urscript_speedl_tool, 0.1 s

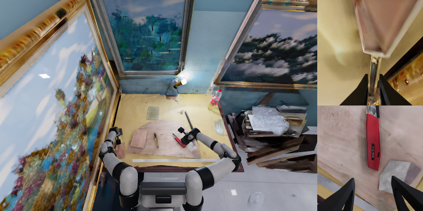R 250 1096 464, -14 98 15, 76 1 65, 49. L -402 1195 577, -35 89 30, -90 -23 -36, 14. Camera 1223, 1 79 62, 100 -2 0

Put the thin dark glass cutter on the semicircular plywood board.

speedl(in_tool([0.000, 0.000, 0.000, 0.00, 0.00, 0.00]), a=5) # right
rq_move(113) # right
speedl(in_tool([-0.026, -0.090, -0.112, 0.05, -0.02, 0.02]), a=5) # left
rq_move(255) # left
